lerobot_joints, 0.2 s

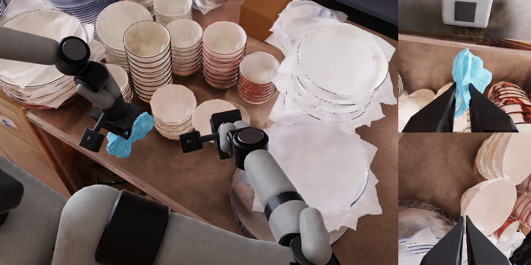R joints -55 58 -73 -111 -27 1 -41, 437 -106 156, 29 31 -91, 64 65 42, 3. L joints -60 58 -78 -114 -41 -31 -55, 324 104 147, -1 -13 -99, -8 99 -13, 17. Camera -39 -335 1066, 43 27 -86, 53 -85 0
{"right_j1.pos": -55.0, "right_j2.pos": 57.9, "right_j3.pos": -73.3, "right_j4.pos": -110.7, "right_j5.pos": -26.8, "right_j6.pos": 1.3, "right_j7.pos": -41.5, "right_grip.pos": 4, "left_j1.pos": -60.3, "left_j2.pos": 57.9, "left_j3.pos": -78.1, "left_j4.pos": -114.4, "left_j5.pos": -41.0, "left_j6.pos": -31.2, "left_j7.pos": -55.1, "left_grip.pos": 19}

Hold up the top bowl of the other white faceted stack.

{"right_j1.pos": -55.4, "right_j2.pos": 60.0, "right_j3.pos": -73.8, "right_j4.pos": -111.0, "right_j5.pos": -29.7, "right_j6.pos": -6.4, "right_j7.pos": -39.8, "right_grip.pos": 0, "left_j1.pos": -62.6, "left_j2.pos": 57.9, "left_j3.pos": -76.1, "left_j4.pos": -115.9, "left_j5.pos": -37.2, "left_j6.pos": -32.5, "left_j7.pos": -55.0, "left_grip.pos": 0}
